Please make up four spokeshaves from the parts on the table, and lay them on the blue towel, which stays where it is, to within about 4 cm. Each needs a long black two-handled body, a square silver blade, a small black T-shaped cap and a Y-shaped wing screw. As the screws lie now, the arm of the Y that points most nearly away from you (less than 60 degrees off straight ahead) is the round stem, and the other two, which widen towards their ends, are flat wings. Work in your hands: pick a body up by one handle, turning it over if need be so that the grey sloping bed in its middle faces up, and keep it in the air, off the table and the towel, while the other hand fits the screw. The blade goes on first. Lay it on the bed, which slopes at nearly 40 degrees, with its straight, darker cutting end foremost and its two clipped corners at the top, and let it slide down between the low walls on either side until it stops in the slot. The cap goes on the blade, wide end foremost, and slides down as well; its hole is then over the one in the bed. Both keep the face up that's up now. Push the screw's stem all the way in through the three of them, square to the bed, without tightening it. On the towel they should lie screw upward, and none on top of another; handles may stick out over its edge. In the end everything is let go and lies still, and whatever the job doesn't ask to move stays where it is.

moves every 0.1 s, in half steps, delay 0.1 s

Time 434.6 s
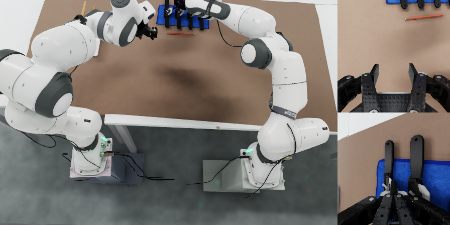C568 R511772517440573533577564502000e599700393 L480745442517594529598488482057e419644325

R492502502
R492502502
R492502502
R494502501
R495502503
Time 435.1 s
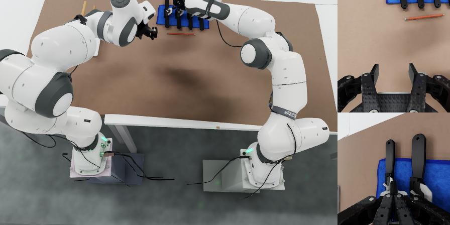C568 R510772517439572533577564502000e599700393 L480745442517594529598488482057e419644325

R497504504
R500504504
R500504504
R500502504
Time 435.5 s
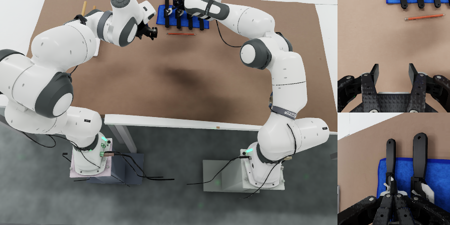C568 R510772517439572533577564502000e599700393 L480745442517594529598488482057e419644325

R500500504
R500498504
R500498504
R500498504
R500498504
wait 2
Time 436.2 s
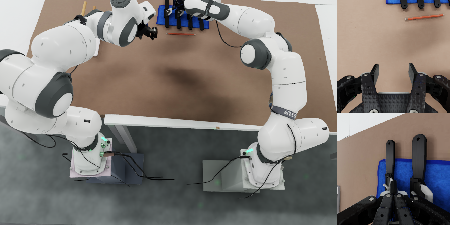C568 R510772518439572533577564502000e599701393 L480745442517594529598488482057e419644325

hold
hold
hold
hold
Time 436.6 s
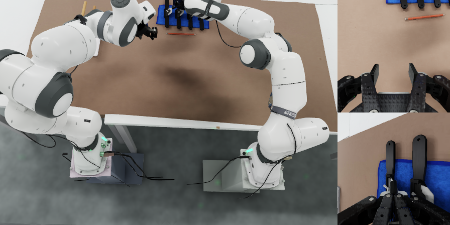C568 R510772518439572534577564502000e598701393 L480745442517594529598488482057e419644325

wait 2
R504494495
R506488495
R513474491
R520460486
R536436475499498498500
R552416460497496495500
R576414430495492485540
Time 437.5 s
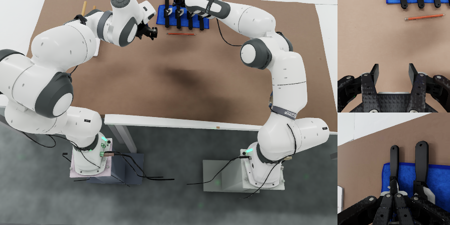C568 R512765519439571535576565502000e600696391 L480745443517594529598488482057e419644325

R593418405490488476540
R601438390490486471540
R603456385491486469536
R598474389493488468525
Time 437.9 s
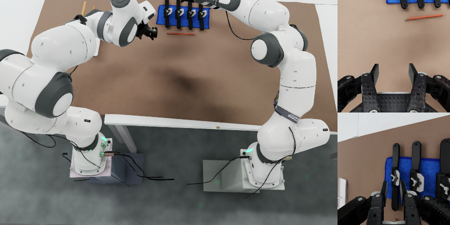C568 R520754513443576531581559504031e604684387 L480745443517594529598488482057e419644325

R595484391493488468513
R596486393494486467500
R596486397496486466500
R599482400496486466500
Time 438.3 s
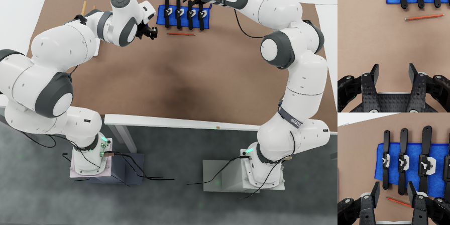C568 R531748501452584525587548506050e608669378 L480745443517594529598488482057e419644325

R601482399496486466500
R598482403497486468500
R579490422498488474500
R573494427498490479500
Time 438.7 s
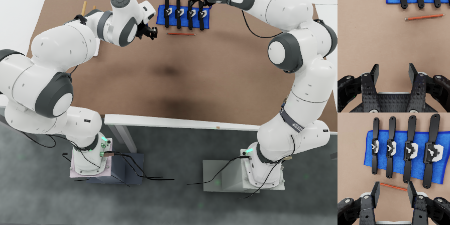C568 R540743491461590521592538509050e610662370 L480745443517594529598488482057e419644325

R567498432499490480500
R567500437499490480500
R564498440499490480500
R559498445500490482500
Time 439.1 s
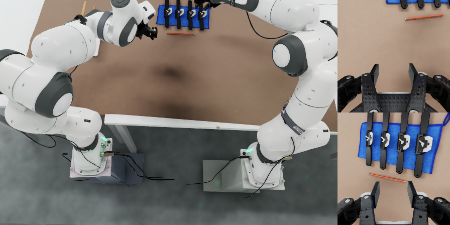C568 R545742486465592519594533510050e611658365 L480745443517594529598488482057e419644325

R551500451501492484500
R549502455500492487500
R548504458500492487500
R548504458501492488500
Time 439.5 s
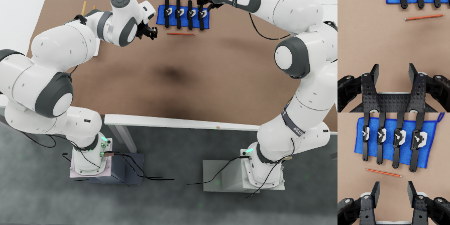C568 R547740484467593518594531511050e611656363 L480745443517594529598488482057e419644325

R548504458501492488500
R550504457500492487500
R544504459501494488500
R540504464501494488500
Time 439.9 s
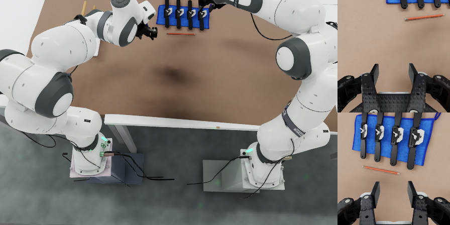C568 R549740482469593518595530512050e612655361 L480745443517594529598488482057e419644325

R537506467502494490500
R536508468502494490500
R535510471502494490500
R535510471502494490500
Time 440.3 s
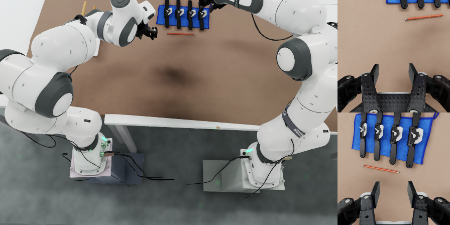C568 R550739481469594518595529512050e612654360 L480745443517594529598488482057e419644325

R528510472501494493500
R519510477499496494500
R509512482
R500512491
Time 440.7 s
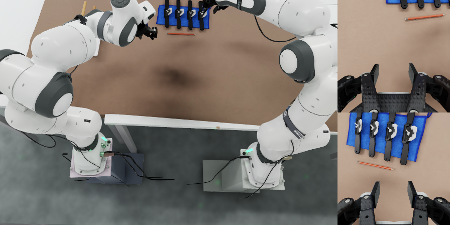C568 R554739478472594518596525514050e613652357 L480745443517594530598488482057e419644325

R496510497
R496504505
R497502508
R497500508
